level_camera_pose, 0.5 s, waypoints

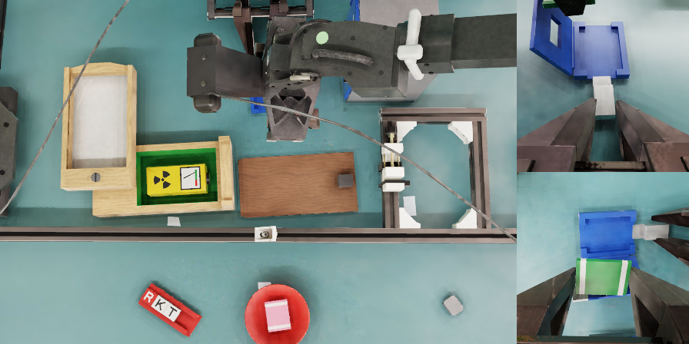R 18 739 245, -14 98 11, 0 -12 99, 39. L -3 792 313, 2 53 -85, -100 1 -1, 13. Camera 804, -1 98 18, 100 1 0
R505685311486598511500488599039 L499698328502553415400501499013

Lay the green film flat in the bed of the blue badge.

R500689315482597513493486599000 L498699329501553415400500499000
